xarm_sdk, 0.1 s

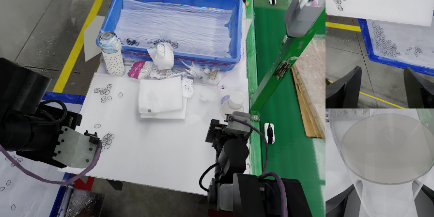R 452 -190 62, 98 2 -18, 2 -100 1, 59. L 245 205 258, 39 -10 -92, -92 4 -40, 50. Camera 91 -73 728, 49 12 -87, 23 -97 0
right.set_servo_cartesian([452.5, -189.6, 62.2, 176.3, -79.8, 4.9])
right.set_gripper_position(580)
left.set_servo_cartesian([244.6, 204.9, 257.5, -156.6, -4.1, -94.5])
left.set_gripper_position(493)

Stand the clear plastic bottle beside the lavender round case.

right.set_servo_cartesian([483.8, -214.7, 83.4, 179.7, -84.7, 0.8])
right.set_gripper_position(180)
left.set_gripper_position(500)
